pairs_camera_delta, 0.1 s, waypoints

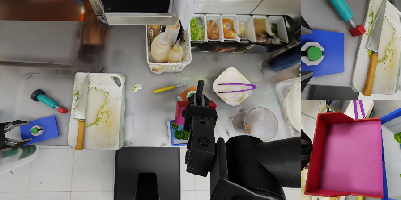R 154 -2 475, 23 -57 79, -97 -11 21, 18. L -523 136 630, 61 -5 79, 26 95 -15, 63. Camera 707, 1 -14 -99

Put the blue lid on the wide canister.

R: position x=-14 y=-10 z=+3 rotation rx=-5.8 ry=-1.9 rz=+8.7 grip=-18 | L: position x=+14 y=+1 z=+18 rotation rx=-0.2 ry=+0.0 rz=+0.0 grip=+1
